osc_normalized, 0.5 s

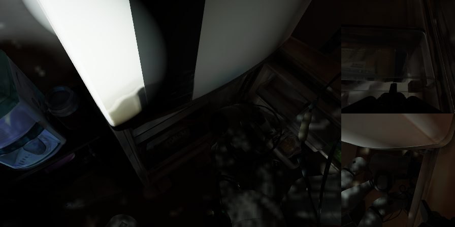R 276 -456 499, -14 64 -75, 42 -65 -63, 89. L 321 -426 144, 25 -76 -60, 95 32 0, 0. Camera 16 62 906, 46 -16 -87, -33 -95 0

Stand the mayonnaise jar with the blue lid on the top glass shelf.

[0.000, 0.000, 0.000, 0.000, 0.000, 0.000, -1.00, 0.002, 0.001, 0.002, -0.003, 0.001, 0.000, 1.00]
